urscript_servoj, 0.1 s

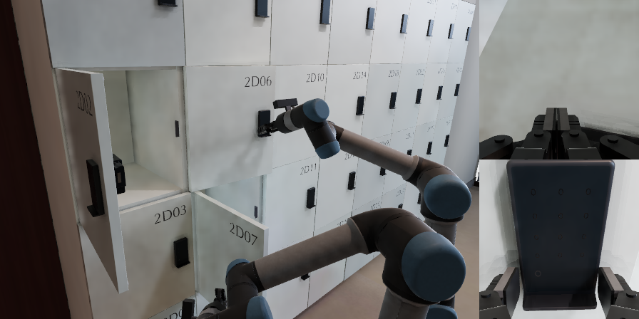R joints -148 -84 65 -130 -126 19, 539 80 622, 91 -13 -40, -14 -99 1, 52. L joints -126 -95 118 -89 -152 26, 286 497 203, 60 -67 -43, 29 -32 90, 1. Camera -333 959 888, 73 -62 -30, -65 -76 0
servoj([-2.5771, -1.4734, 1.1286, -2.2695, -2.2064, 0.3266]) # right
rq_move(99) # right
servoj([-2.2012, -1.6598, 2.0644, -1.5614, -2.6574, 0.4574]) # left
rq_move(252) # left

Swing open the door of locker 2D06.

servoj([-2.5236, -1.4730, 1.1206, -2.2133, -2.3019, 0.4066]) # right
rq_move(255) # left
